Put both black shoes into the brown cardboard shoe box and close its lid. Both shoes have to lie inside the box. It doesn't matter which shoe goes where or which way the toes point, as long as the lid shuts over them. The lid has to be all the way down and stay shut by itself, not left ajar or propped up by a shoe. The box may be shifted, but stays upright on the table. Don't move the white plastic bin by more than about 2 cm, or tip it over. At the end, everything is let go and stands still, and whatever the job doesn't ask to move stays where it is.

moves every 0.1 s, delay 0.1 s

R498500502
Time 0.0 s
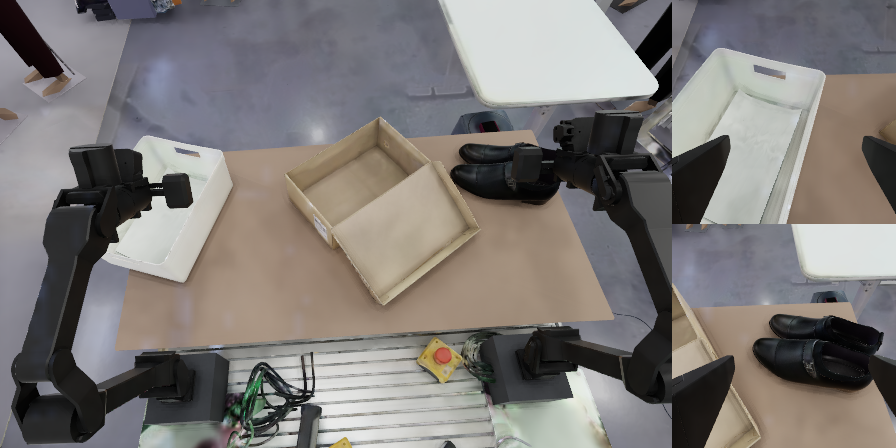C561 R599651374499561579600500502086 L402655364498564577600499503086

R494501509498497499500
R487502519496494499500
R480504529495491498500
R472508536493488498500
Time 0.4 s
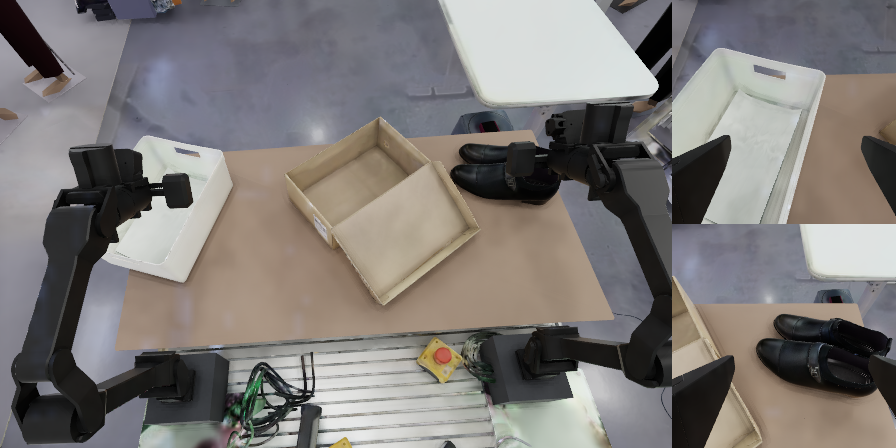C561 R594652381495565576600498509086 L402655364498564577600499503086

R466513541492486497500
R460519543491485497500
R456526544491485497500
R452533542491484496500
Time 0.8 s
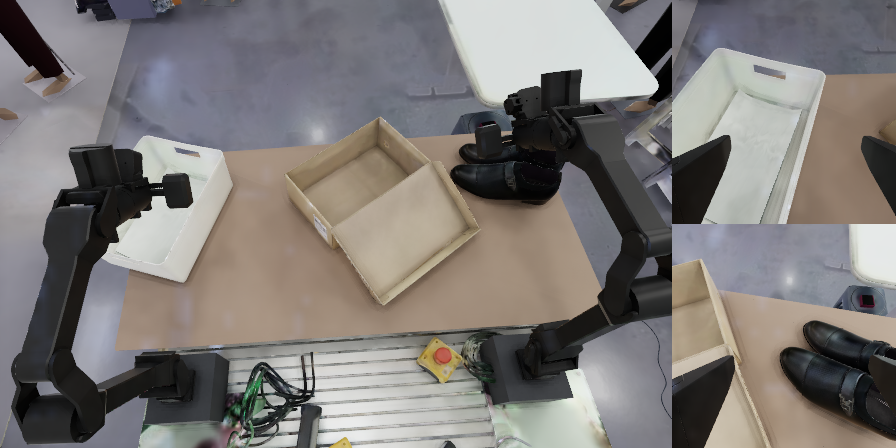C561 R579660398483574565596497529086 L402655364498564577600499503086

R450538538492483496500
R451542533492484497500
R454542527492486498500
R458540521493488498500
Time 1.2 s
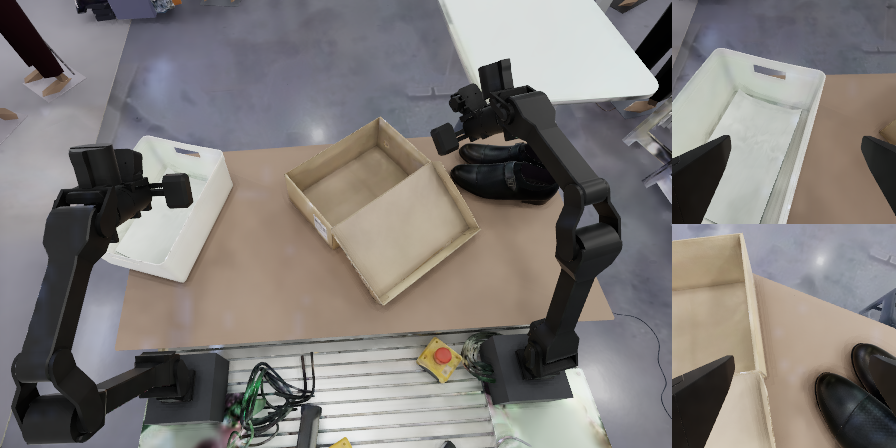C561 R559677411474582551587497549086 L402655364498564577600499503086

R465535514495490498500
R474529509496492498500
R485517505498495499500
R494506502
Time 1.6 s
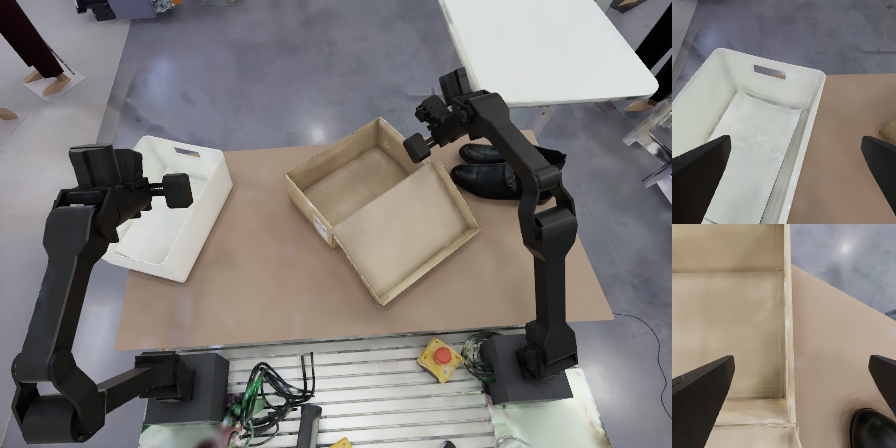C561 R548689415470586542580499559086 L402655364498564577600499503086

hold
hold
hold
hold
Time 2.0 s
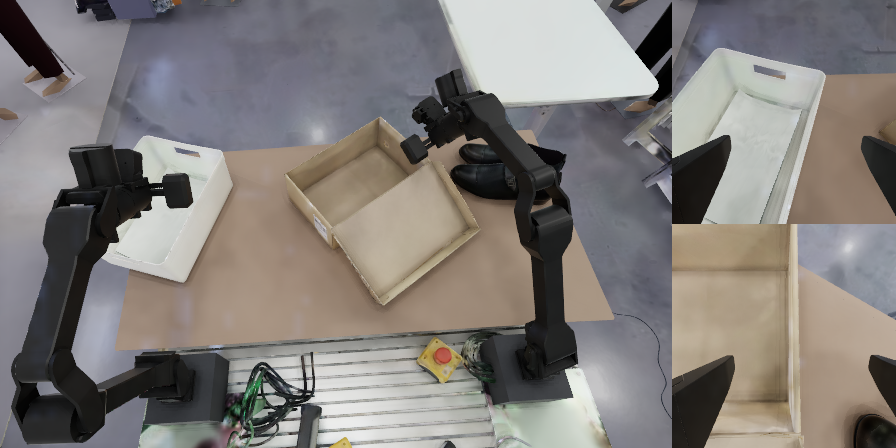C561 R548689415470586542580499560086 L402655364498564577600499503086

R498504503500500500460
R495508506501500500460
R493511507501500500474
R493512506
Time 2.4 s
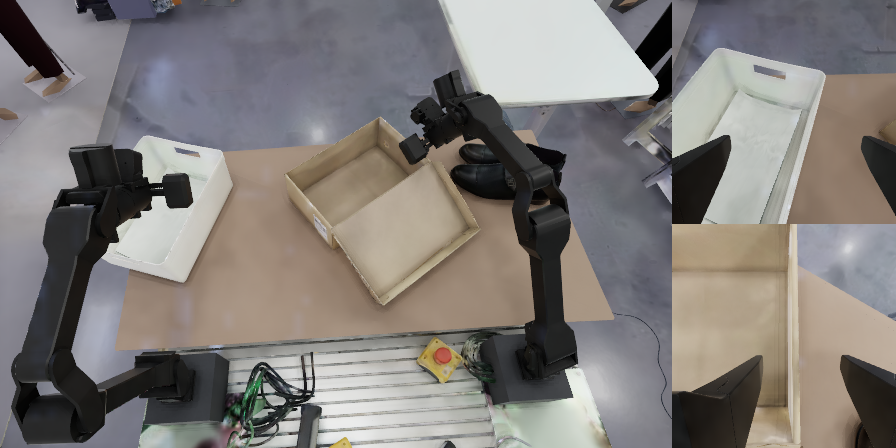C561 R546692417470585543580498560036 L402655364498564577600499503086

R493512506501500500509
R492512507
R493512507
R494512506500500500479
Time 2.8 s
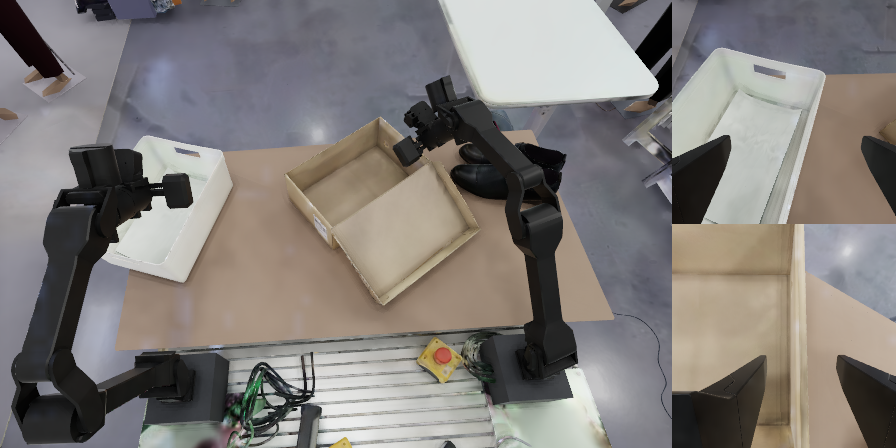C561 R544697419470585543580498560045 L402655364498564577600499503086

R495512507501500500479
R495513507500500500491
R496511506500500500510
R497507504500500500486
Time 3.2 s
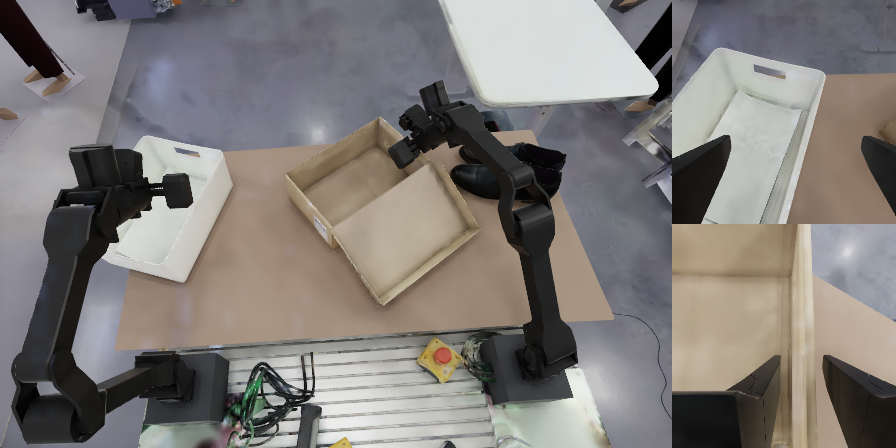C561 R542701422470585543580498560024 L402655364498564577600499503086

R498505503500500500489
R499503501500500500486
R499502500500500500490
hold
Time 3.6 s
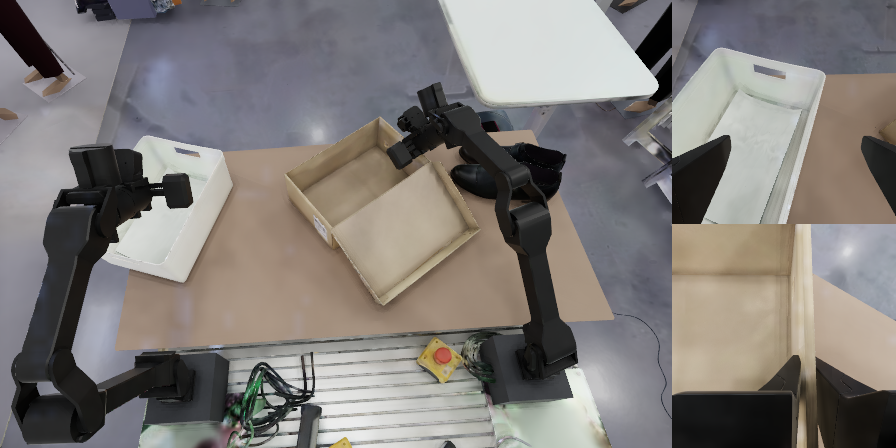C561 R541703422470585544580498560003 L402655364498564577600499503086

hold
hold
R501500494499504499497
R501499488498508498497
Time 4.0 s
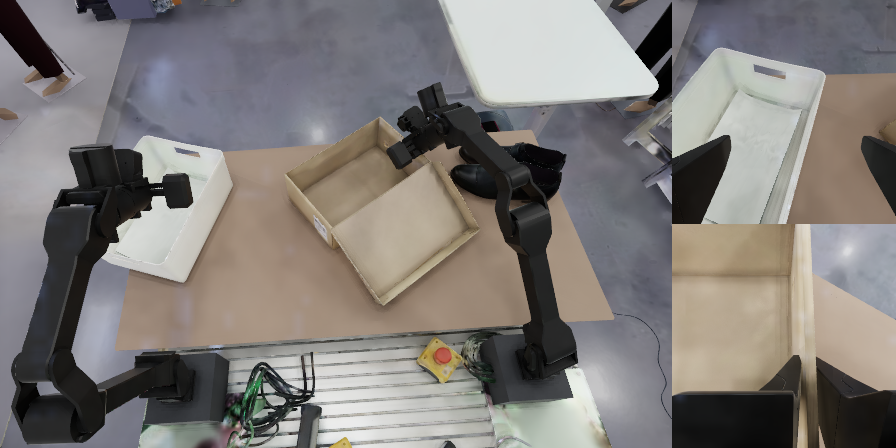C561 R541703422470585544581498559003 L402655364498564577600499503086

R501499485497510498497
R501500485498511499497
R502500485499511500497
R501498486500511500497
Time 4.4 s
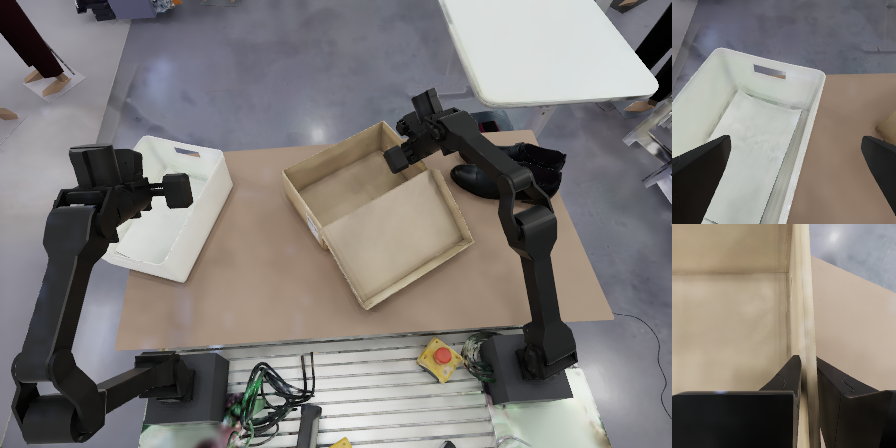C561 R542702415479587545588497547003 L402655364498564577600499503086

R502498487500511500497
R502498486500512500497
R502499486500512500497
R502499486501511500497
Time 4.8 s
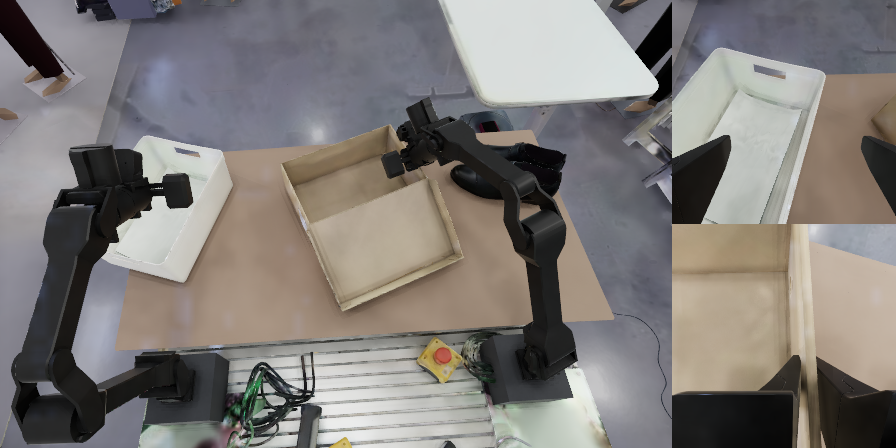C561 R542702410487587548595497533003 L402655364498564577600499503086

R502499486501511500497
R503499486500511500497
R502499486500511500497
R502499486500511500497
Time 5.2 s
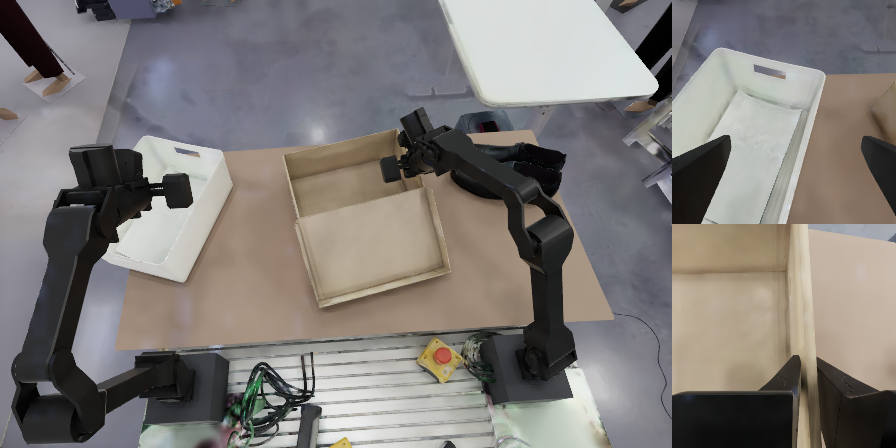C561 R542701404494587550598496519003 L402655364498564577600499503086

R502500486500511500497
R502499486501511500497
R501499486501511500497
R503499486500512500497
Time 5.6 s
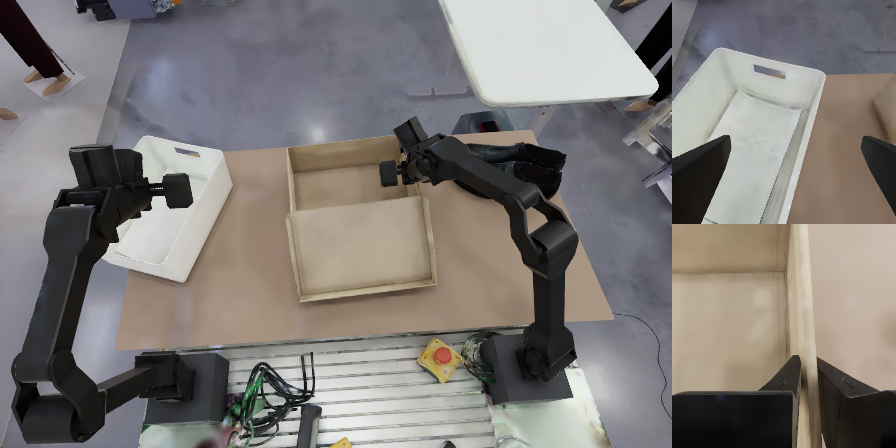C561 R543701398502586551600495504003 L402655364498564577600499503086

R502498486500512501497
R502499485500511500497
R502500485500511500497
R502499485498511500497
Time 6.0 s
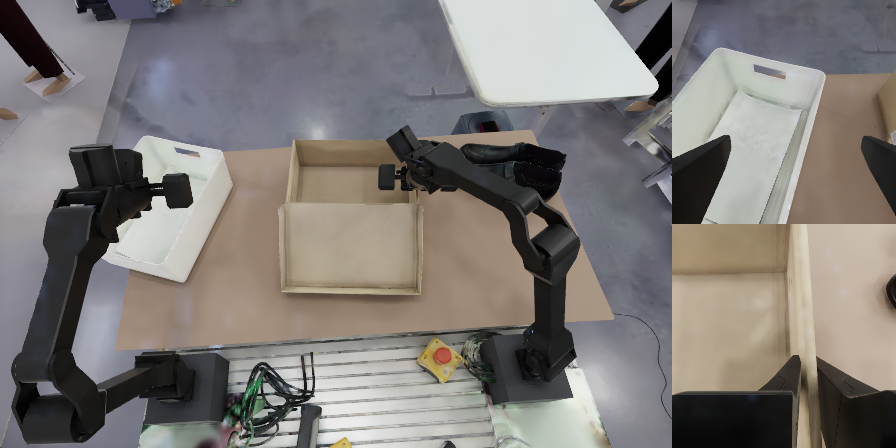C561 R543701392510586550599495488003 L402655364498564577600499503086

R502499485496512501497
R502499486495511501497
R503502486495511501497
R502501486495511502497
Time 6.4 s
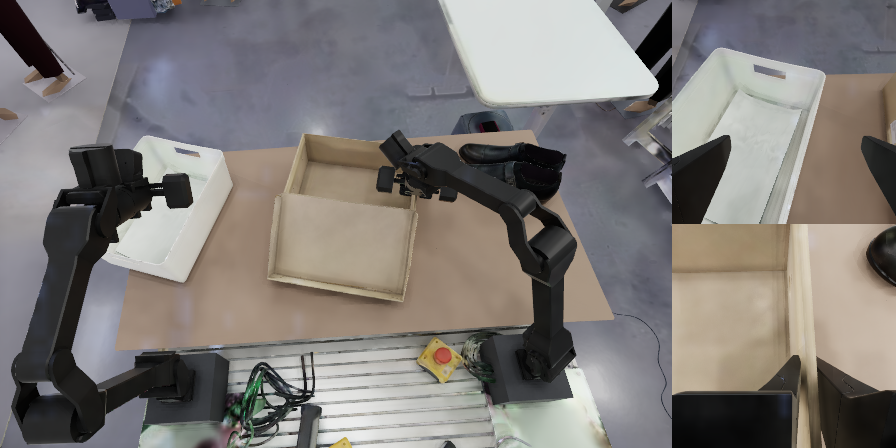C561 R544701386516589543596495474003 L402655364498564577600499503086

R502502486496511502497
R501501489497509501497
R502502492498506500497
R501500497
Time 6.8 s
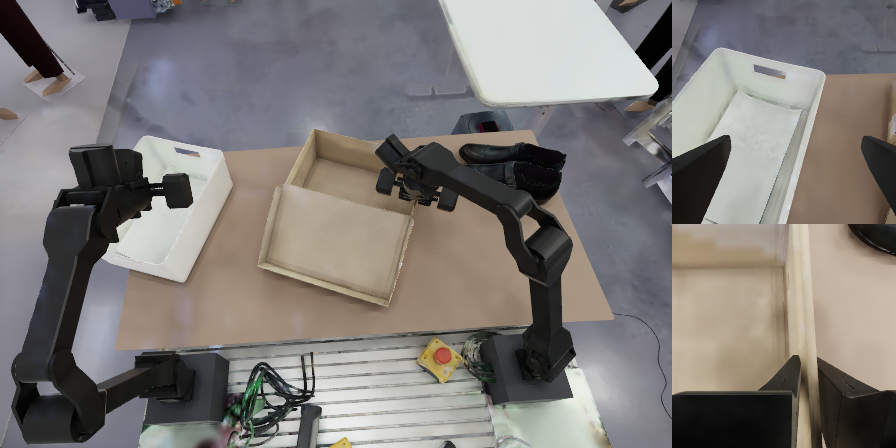C561 R544701382520591537593495462004 L402655364498564577600499503086

R501501500
R501500501500500500519
R502500500500500500519
R501500500500500500516
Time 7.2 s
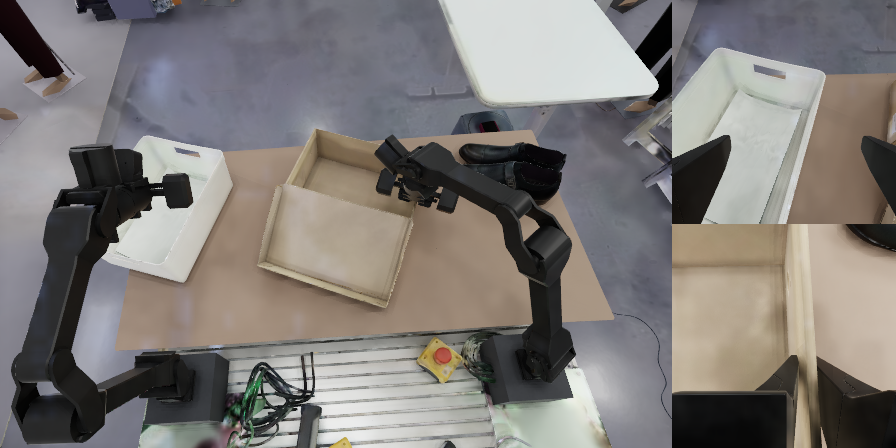C561 R545701381520591536592495462025 L402655364498564577600499503086

hold
hold
hold
hold
R499495498500500500514
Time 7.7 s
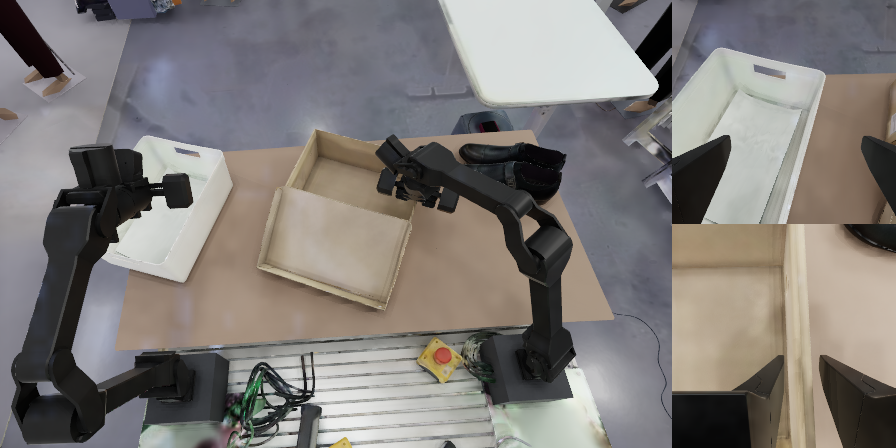C561 R545701382520591536592495462022 L402655364498564577600499503086

R498490495500500500514
R497486494500500500506
R497485494
R497485495
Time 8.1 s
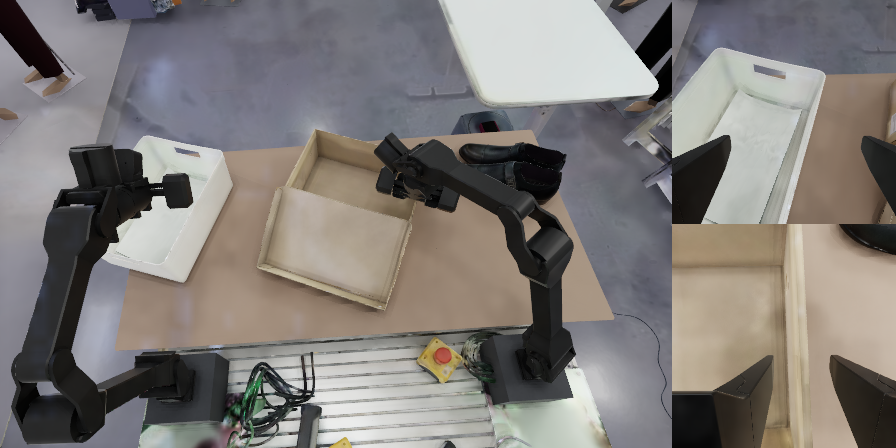C561 R544697380520591536592495462036 L402655364498564577600499503086

R498486495
R497486495
R497487495
R498487495
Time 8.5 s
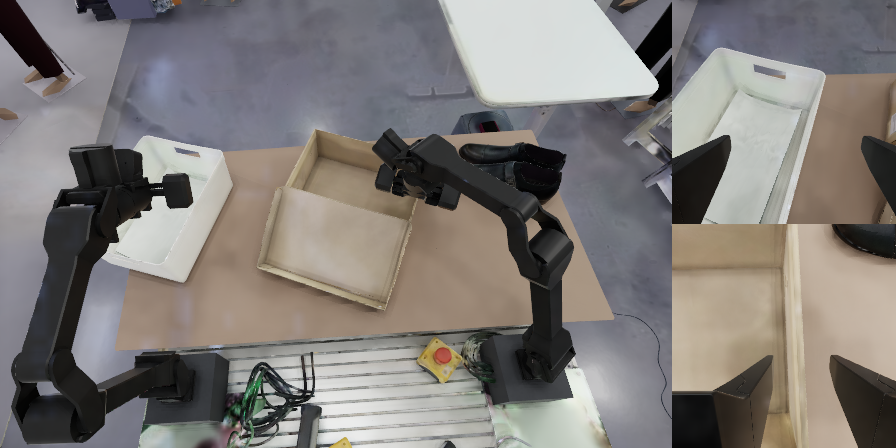C561 R543691378520591536592495462036 L402655364498564577600499503086

R498487495
R498492497496479491500
R499497499491457482500
R500500500489445477500
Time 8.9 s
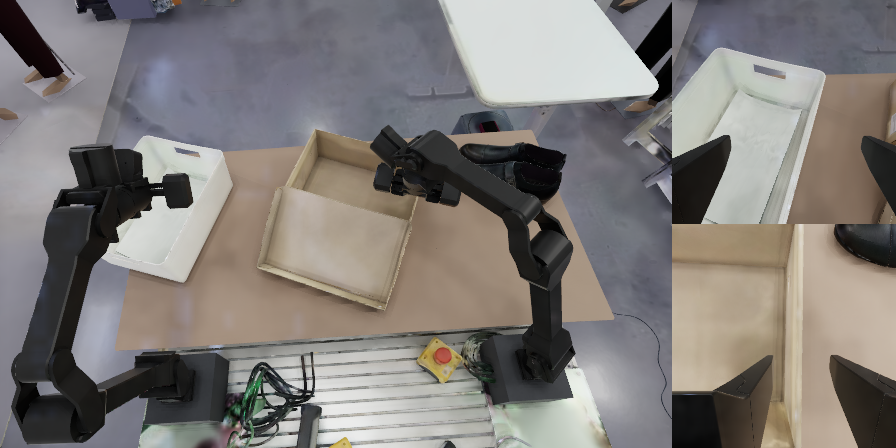C561 R542688376520591537598483489036 L402655364498564577600499503086

R501500500489447478500
R500500500489447478500
R499500500489447478500
R500500500489446477500
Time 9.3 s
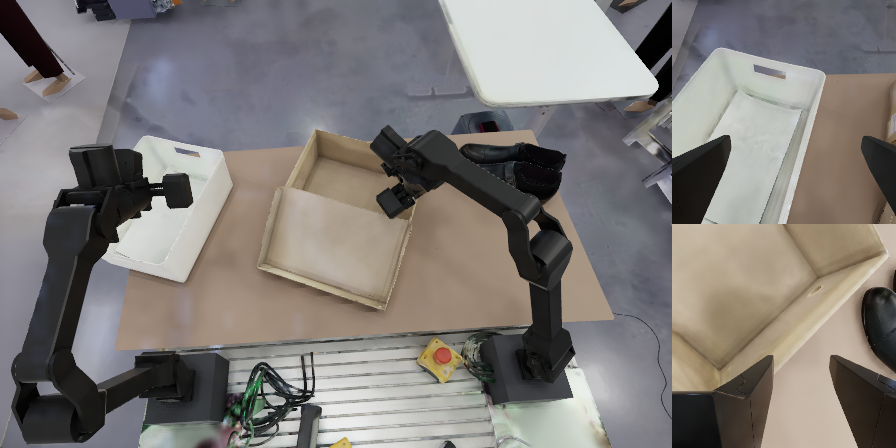C561 R542688377520591537569460560036 L402655364498564577600499503086

R500500500489446477500
R500495499493468487500
R500489500498490496500
R500491500
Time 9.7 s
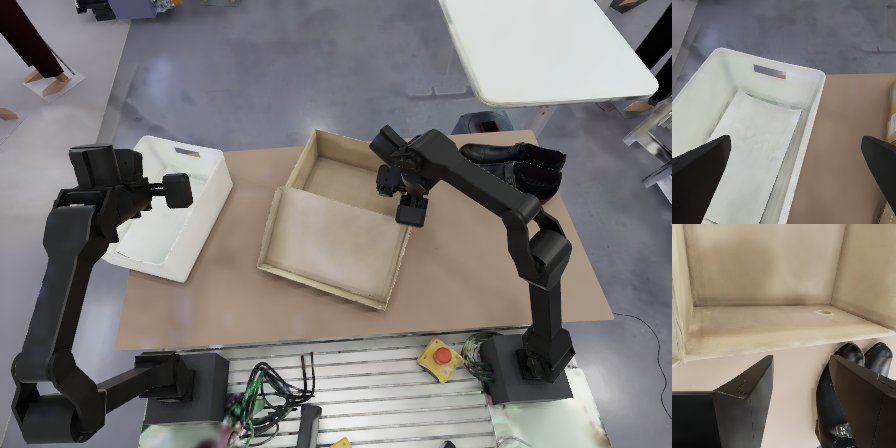C561 R542686377520591537526459588036 L402655364498564577600499503086

R500497500
hold
hold
hold
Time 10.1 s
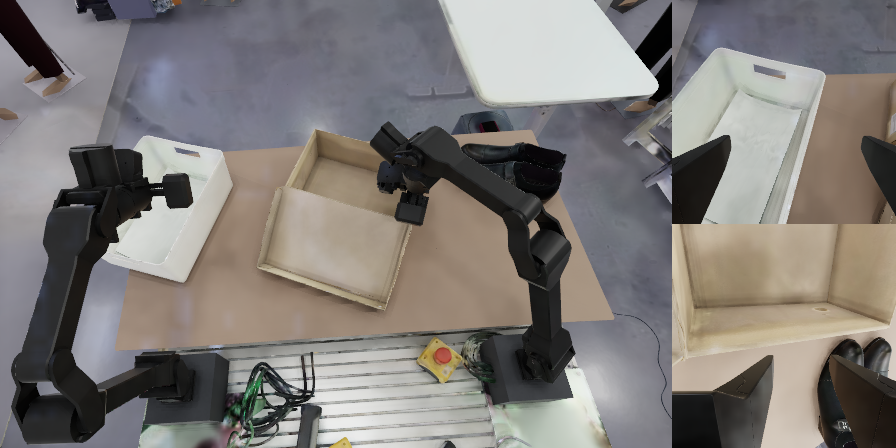C561 R542685377520591537526459587036 L402655364498564577600499503086

hold
R502500502499499500500
R510502507497499500500
R521505513494500501500
R531508518491499502500
R541510521488499503500
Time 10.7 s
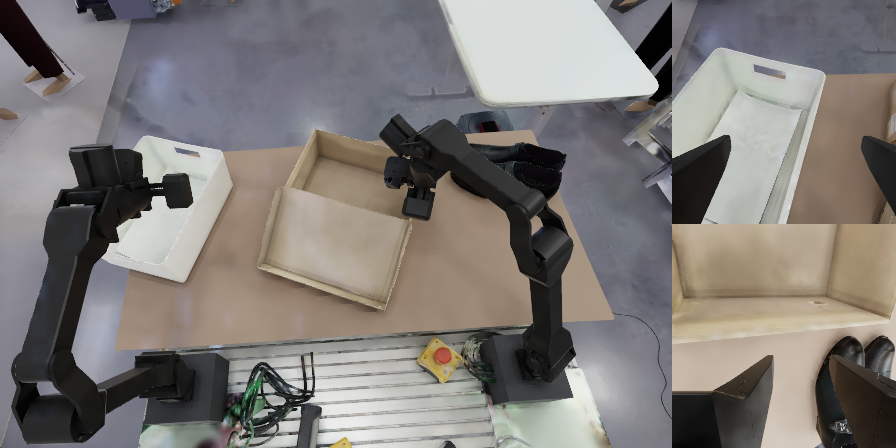C561 R550687381519594530526466590036 L402655364498564577600499503086

R549510522487498505500
R556510522488498507500
R561510521489497510500
R565509518490497512500
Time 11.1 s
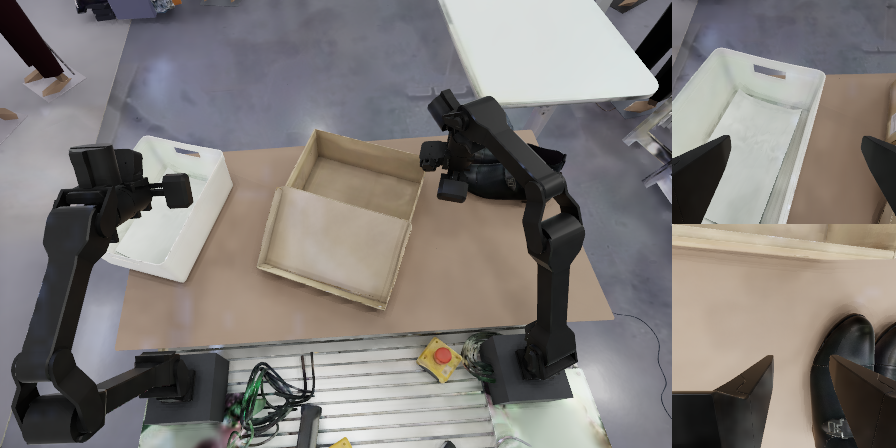C561 R572691390509599514526484595036 L402655364498564577600499503086

R567507514492497514500
R567506510495497514500
R566504507499498515500
R562502504501498514500
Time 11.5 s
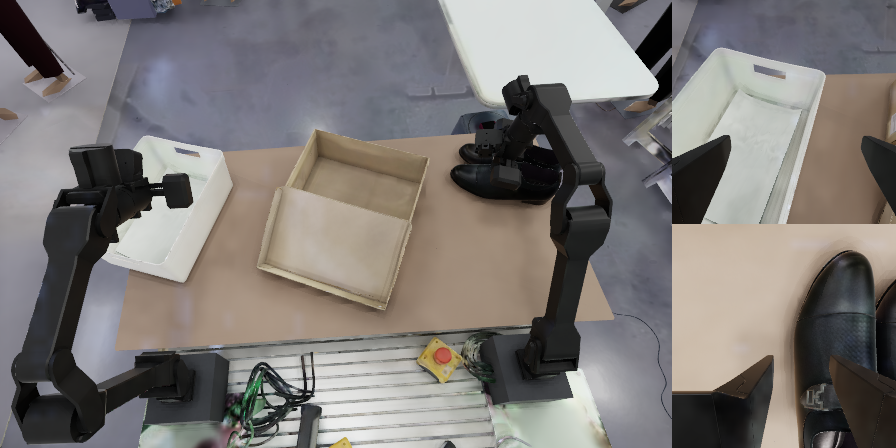C561 R599694395489599505525497597036 L402655364498564577600499503086

R558501501503498513500
R550499498504499511500
R541499497505499509500
R530499497504500507500
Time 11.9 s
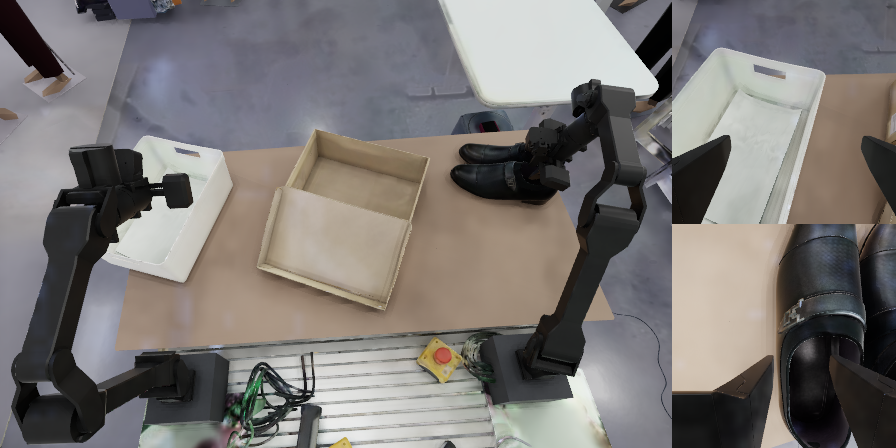C561 R620694394473596510524497597036 L402655364498564577600499503086

R518499498503500504500
R507499499
hold
hold
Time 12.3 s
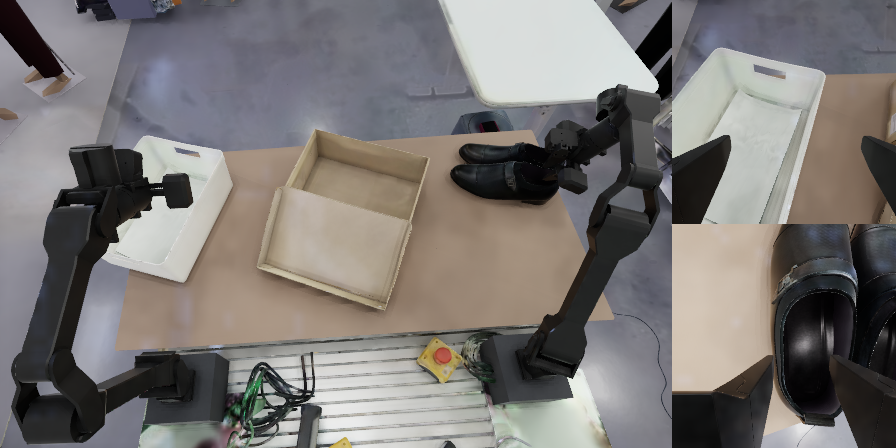C561 R625694394469594512524496597036 L402655364498564577600499503086

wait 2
R497505499498500501500
R494510499496500502500
R493514498494501502500
R494515498494502502500
R494514498494501501500
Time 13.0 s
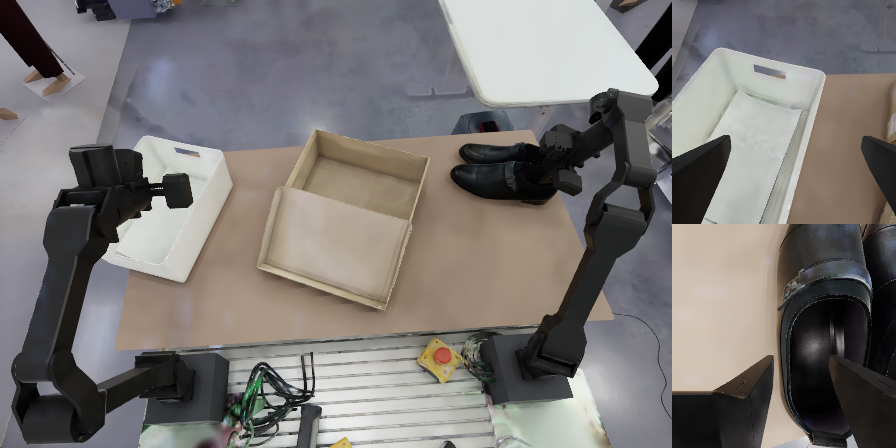C561 R622698393467594507525502597036 L402655364498564577600499503086

R493515498494501501500
R494513499495501501500
R494514498495501501500
R494515498495500501500
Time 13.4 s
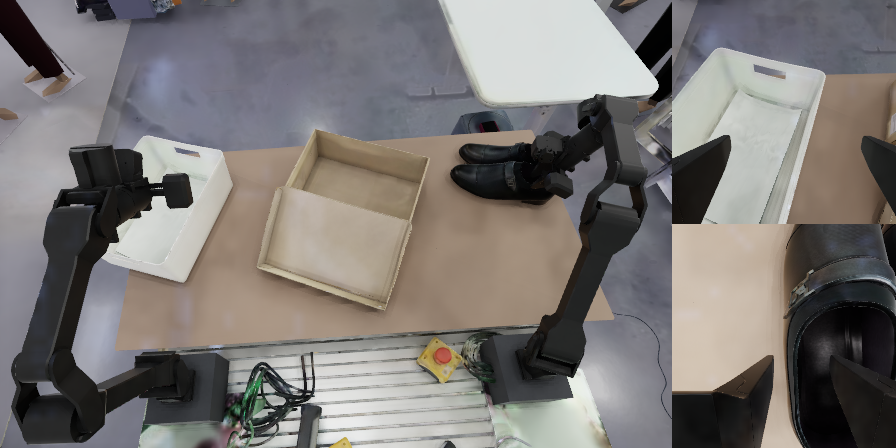C561 R620703392466594500526509596036 L402655364498564577600499503086

R494515499495500501500
R495514498495500501500
R495514499495500501500
R496512499496500501500
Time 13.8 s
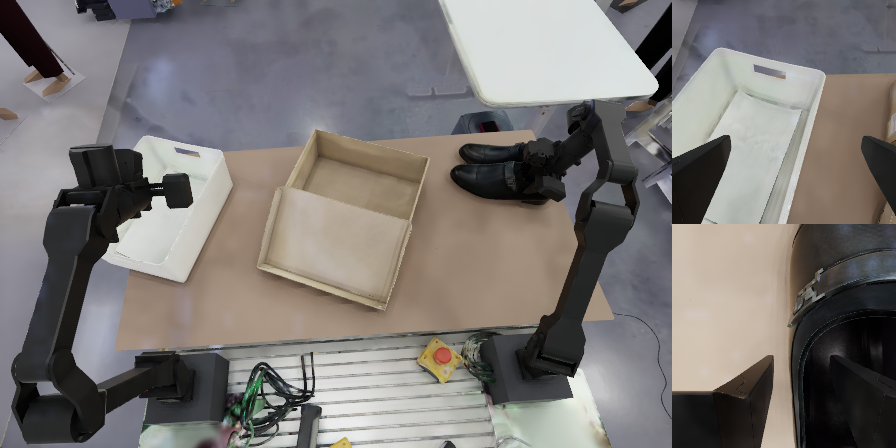C561 R618709392465593494526515595036 L402655364498564577600499503086

R497508499498500501486
R498505499499500500486
R499504499499500500489
R499502499
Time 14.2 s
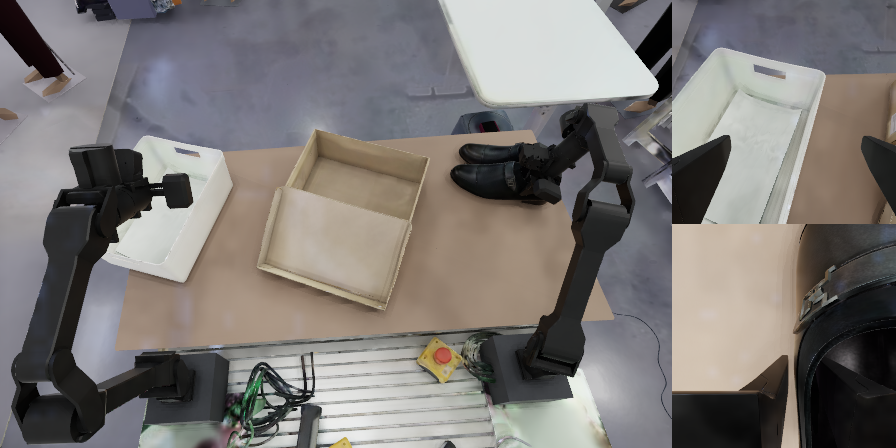C561 R616711391464593492526518595018 L402655364498564577600499503086

R500501499500500500483
R500501500500500500489
hold
hold
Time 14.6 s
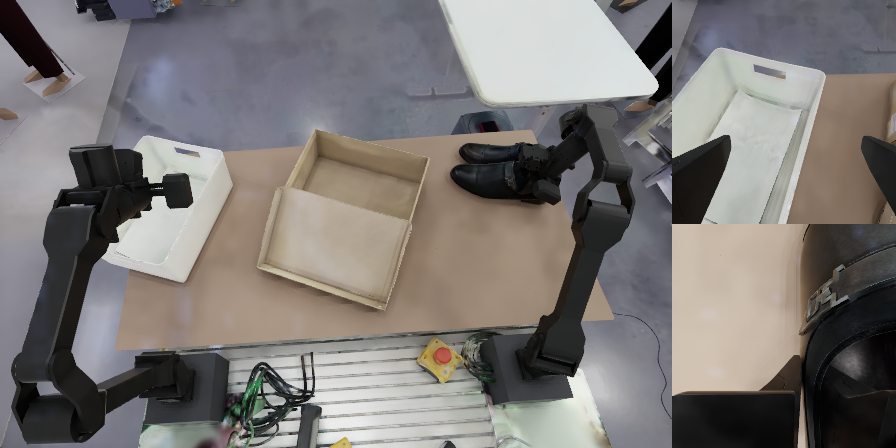C561 R616711391464593491526519595003 L402655364498564577600499503086

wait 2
R500495499501500500498
R499488497502500499498
R498485497503500499498
R498483496
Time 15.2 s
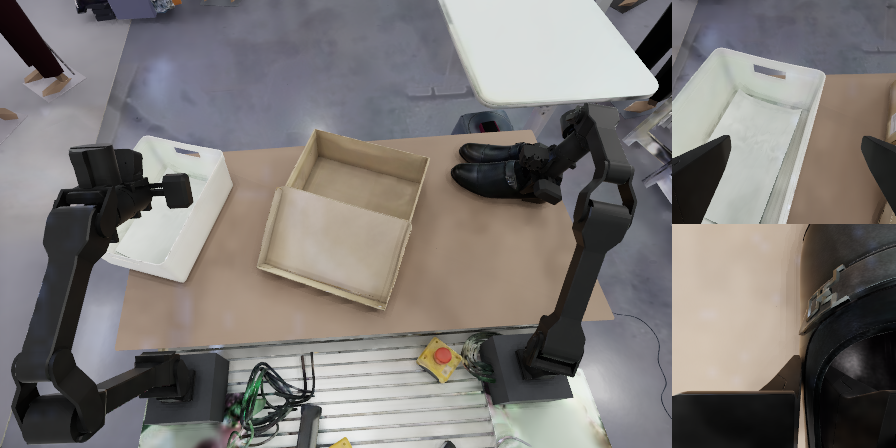C561 R616709390465593493526516595003 L402655364498564577600499503086

R499484496502500500498
R499485497503500500498
R499484498504500500498
R499484499504500500498
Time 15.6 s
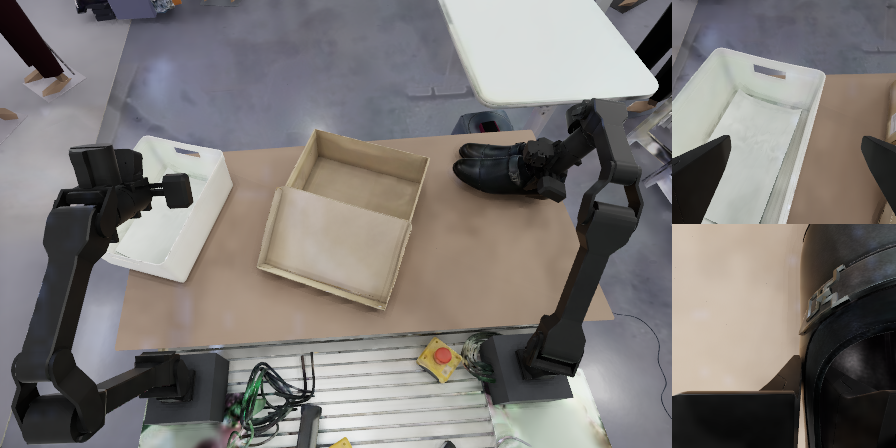C561 R616702389465594497526513596003 L402655364498564577600499503086

R499483500505501499498
R499483499505500499498
R500484499505500500498
R499484499504500500498
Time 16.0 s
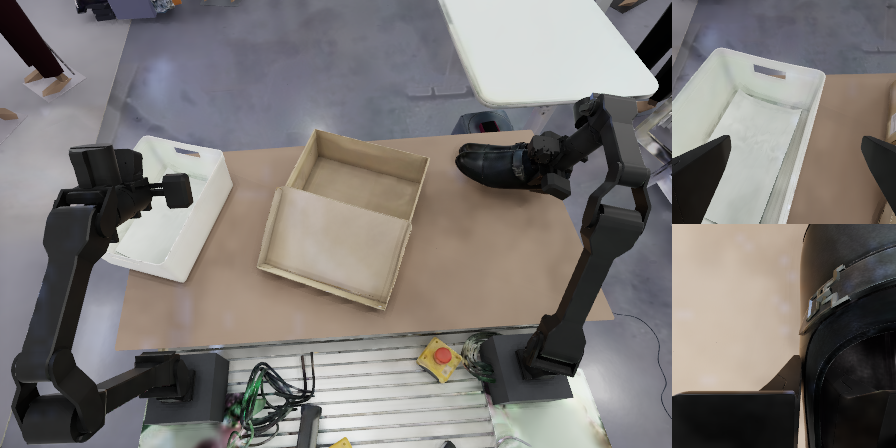C561 R616697389466594502527507596003 L402655364498564577600499503086

R499484500504500500498
R499484500504500499498
R500484500505500499498
R499483500505500500498
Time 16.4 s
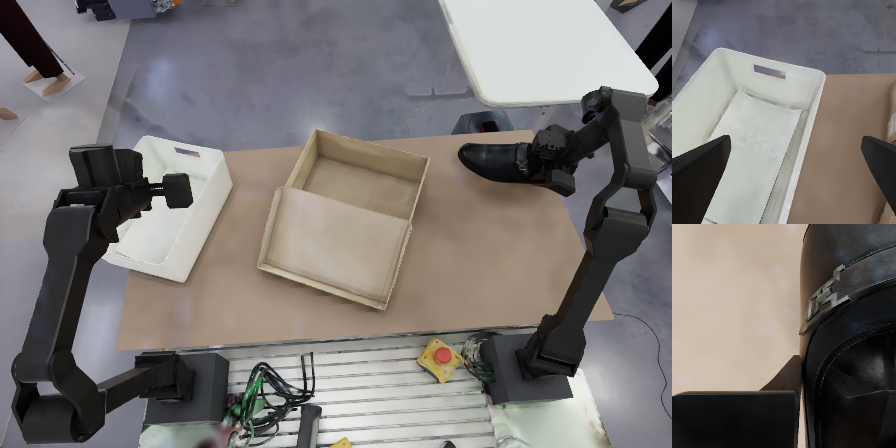C561 R616691389467594508527501596003 L402655364498564577600499503086

R499484500505500500498
R499484500505500499498
R500485499504500499498
R499491499
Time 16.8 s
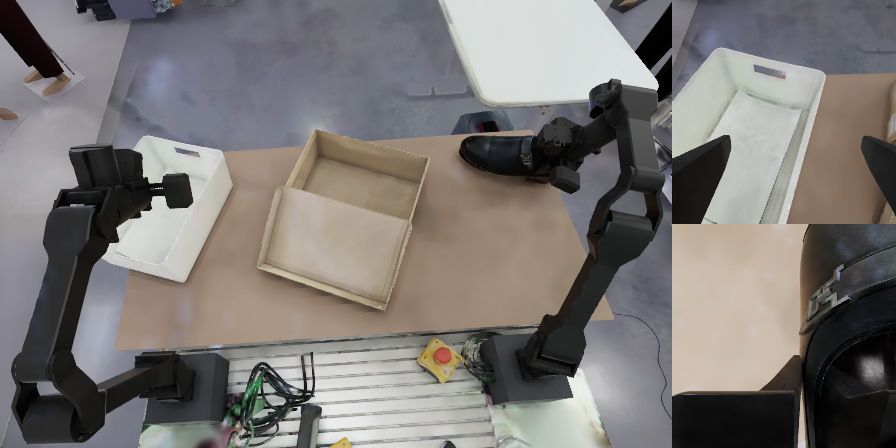C561 R616685389468594514527495596003 L402655364498564577600499503086

R500496500
hold
hold
hold
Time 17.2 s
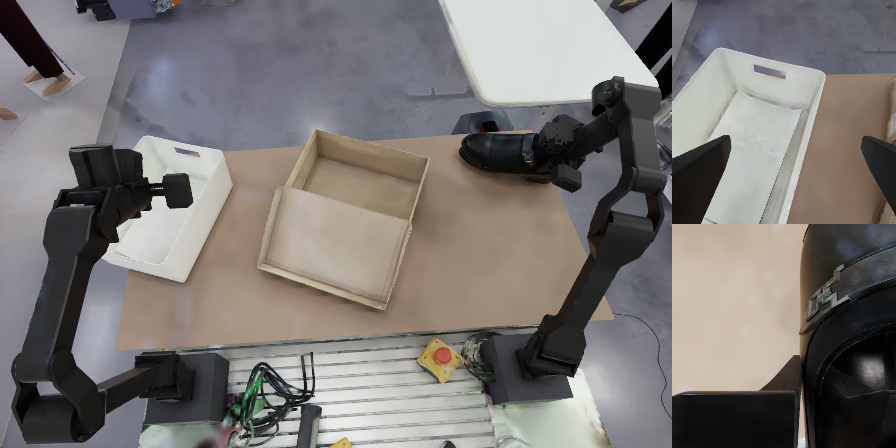C561 R616685389468594514527495596003 L402655364498564577600499503086

hold
R495499501
R482498506
R463496512501499501498
R444495515501499502498
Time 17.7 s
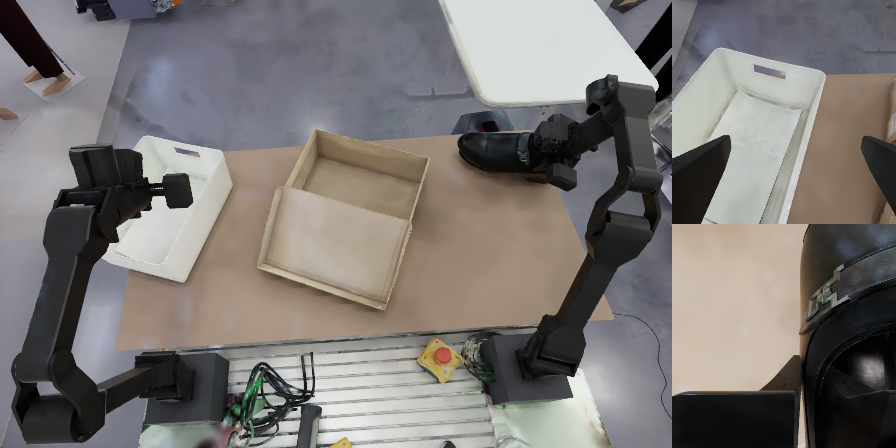C561 R609684392468594514526494596003 L402655364498564577600499503086

R428493515501499503498
R414492512501499504498
R404491505501499505498
R398489496501499507498
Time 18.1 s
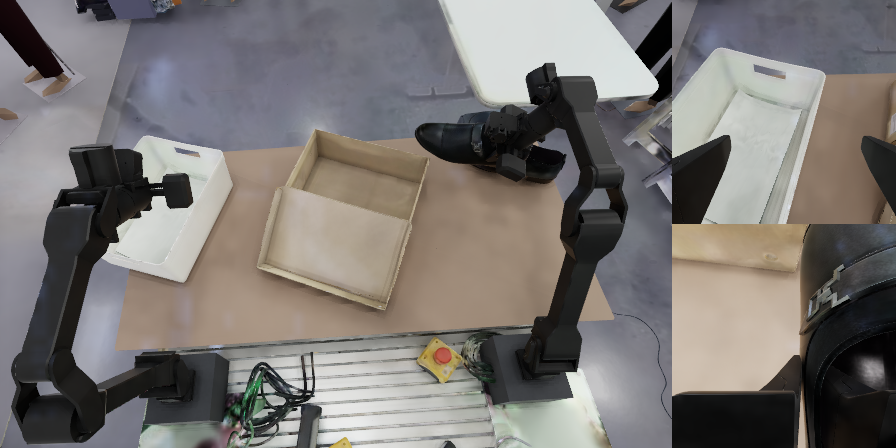C561 R576681396463592515525494597002 L402655364498564577600499503086

R396488486500499508498
R399487477499499508498
R406487471498498508498
R418488467497498507498
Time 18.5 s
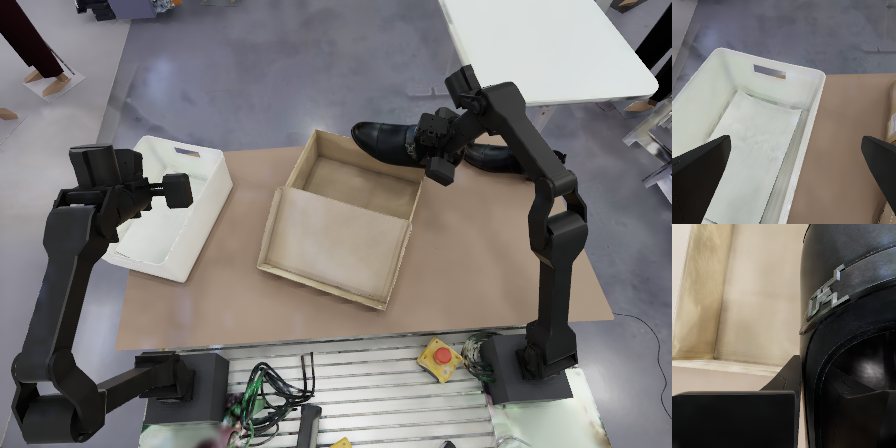C561 R535677388454588514524497597002 L402655364498564577600499503086

R433490467497498506498
R451493472497499505498
R471495483499499503498
R489498494
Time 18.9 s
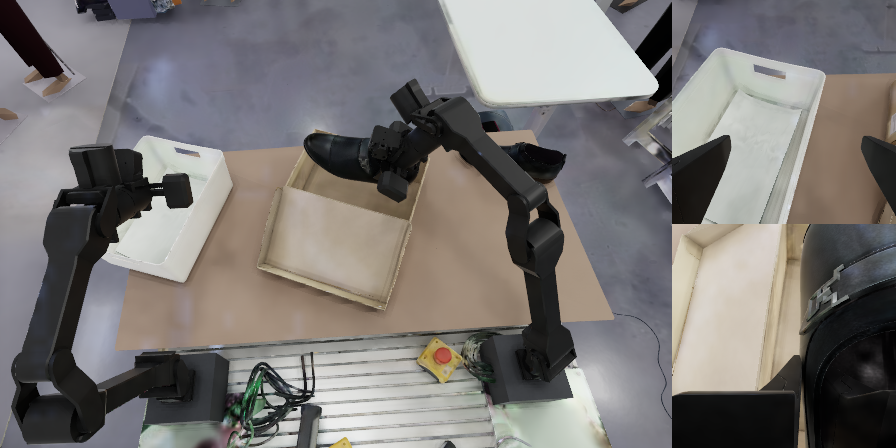C561 R514674377448585510522503597002 L402655364498564577600499503086

R498499500
hold
hold
hold
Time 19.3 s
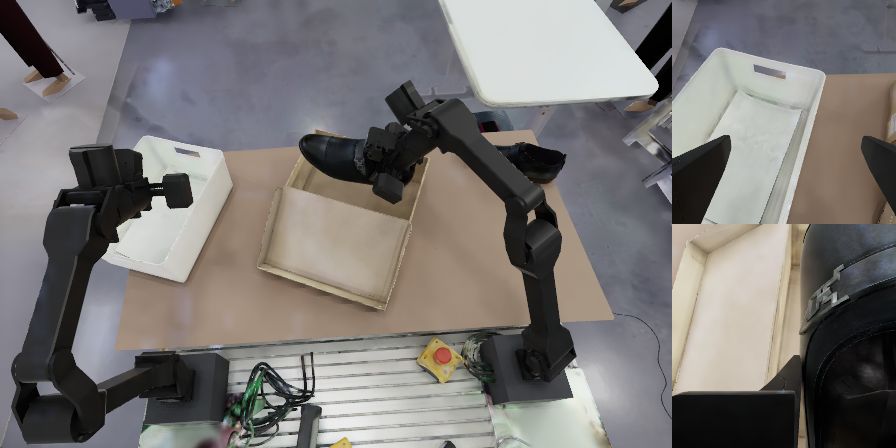C561 R513674377448585510522502598002 L402655364498564577600499503086

hold
R499505499499500499498
R499511500498500498498
R499516500497500497498
R499516500497500497498
R499515501497501498498
R498515500497500498498
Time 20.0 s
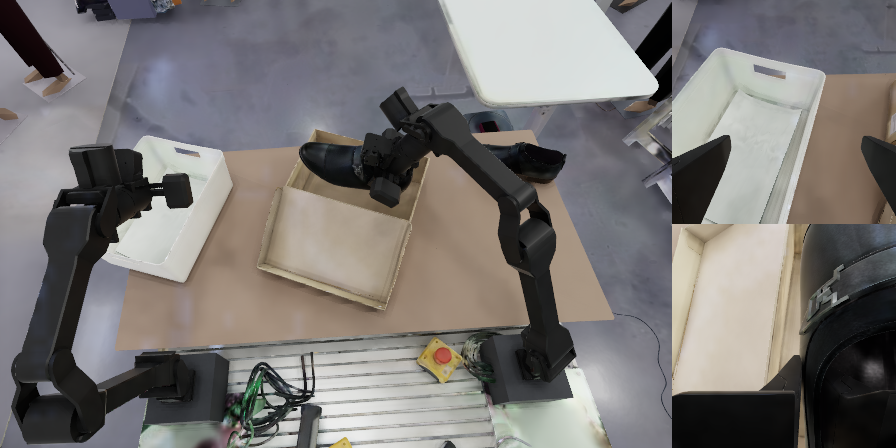C561 R513680377451587506522505597002 L402655364498564577600499503086

R499516500497500497498
R498516500497500497498
R499514500497500497498
R500515500497500497498
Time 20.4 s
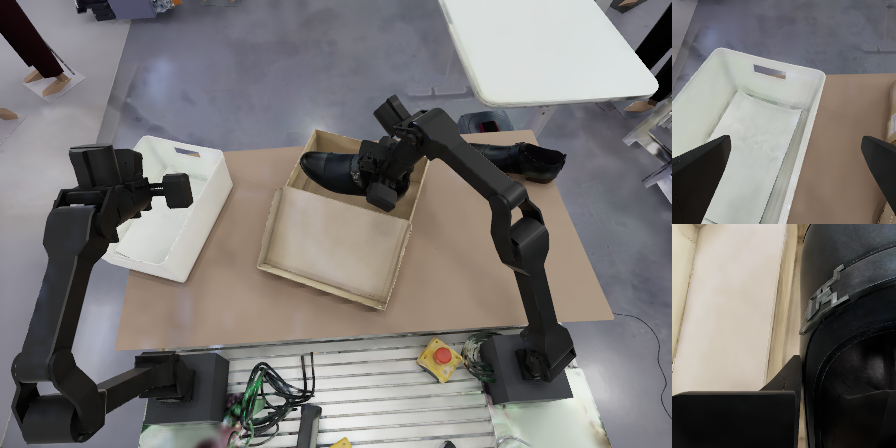C561 R512687377455589503523509597002 L402655364498564577600499503086

R500514500497500497498
R500516499497500497498
R500515499497500497498
R500516499497500497498
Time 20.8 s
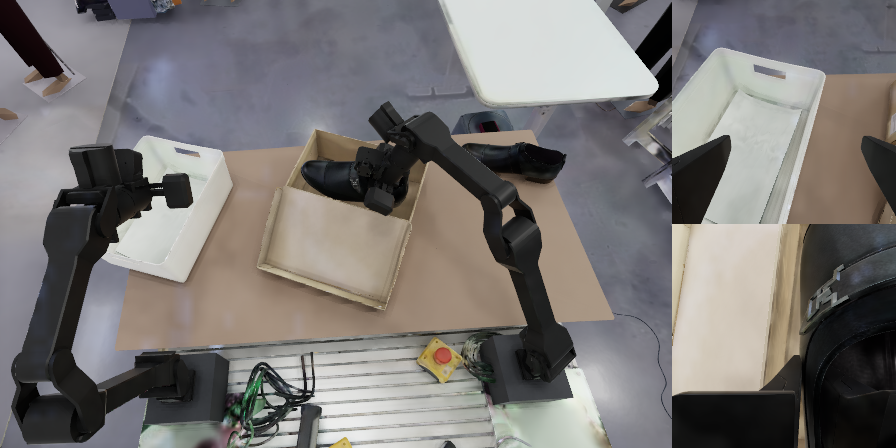C561 R512692376458591499523512597002 L402655364498564577600499503086

R500515499497500497498
R501515499497500497498
R500515499498500498498
R500515498498500499498
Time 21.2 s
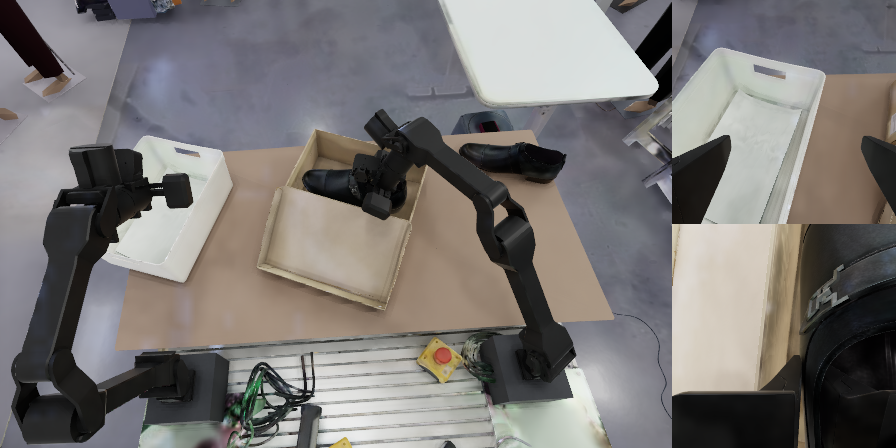C561 R512698376462592495523514596002 L402655364498564577600499503086

R500515499499501499498
R499514499499500499498
R500514499499500498498
R500515498
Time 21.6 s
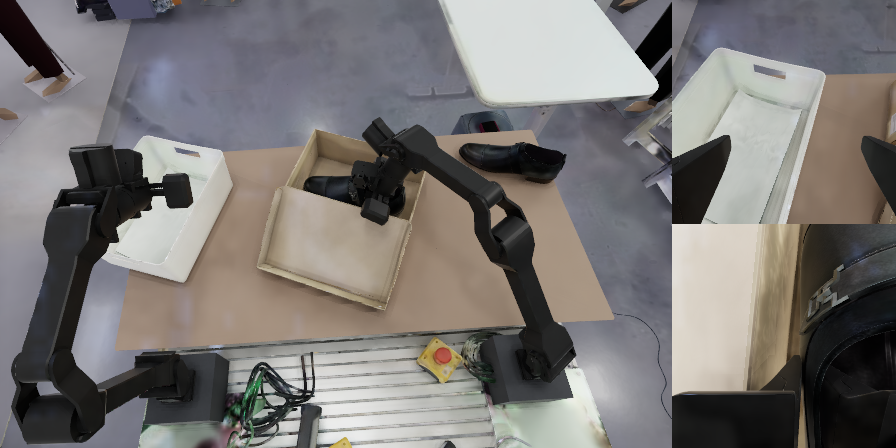C561 R512704375463593494524516596002 L402655364498564577600499503086

R500516498498500499498
R500515499
R500509500499501499498
R500506500
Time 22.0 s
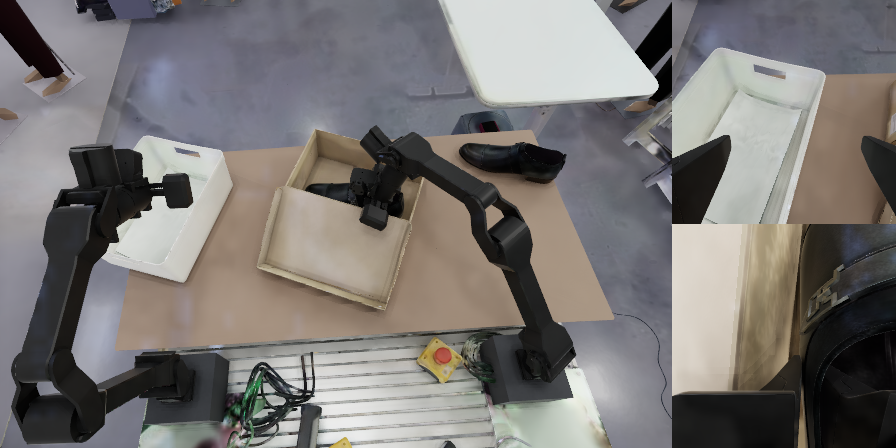C561 R512710374465593492524517596002 L402655364498564577600499503086

R500503500
R501505500
R501504500
R501502500
